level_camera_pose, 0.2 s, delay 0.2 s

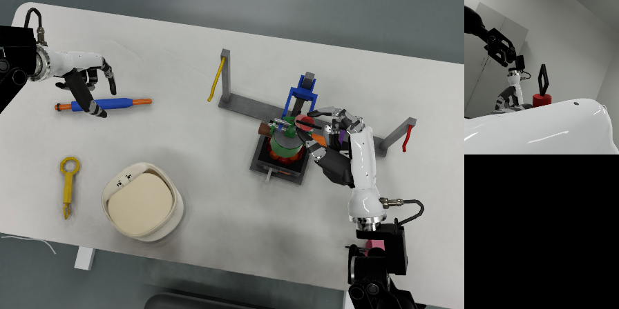R 107 635 216, -86 -33 38, 49 -38 79, 21, tips -42 132 183, -42 174 195, -48 131 147, -67 136 137, -87 143 130. L -225 773 303, 47 78 -42, 14 41 90, 50, tips 17 101 196, 16 181 199, 28 130 154, 49 134 149, 71 139 144. Camera 967, 0 97 26, 100 0 0
R527659304414467538549462579021t500500500i500500500m500500500r500500500l500500500 L444693326547578458514541590050t500500500i500500500m500500500r500500500l500500500

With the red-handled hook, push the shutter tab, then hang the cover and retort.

R525665299414468539549463579000i500501500 L444693326547578458514541590056
